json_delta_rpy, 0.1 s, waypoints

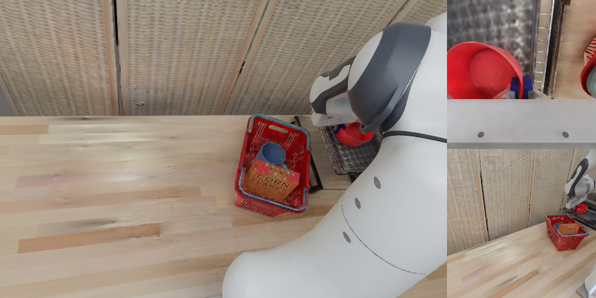R 451 -364 168, 0 -22 -97, 0 97 -22, 5. Camera -16 245 806, 51 -29 -81, -17 -96 24

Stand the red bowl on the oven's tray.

{"arm": {"position": {"x": -0.4, "y": -2.0, "z": -12.0}, "rotation": {"roll": -0.1, "pitch": 0.0, "yaw": 0.1}, "grip": 0.00}}
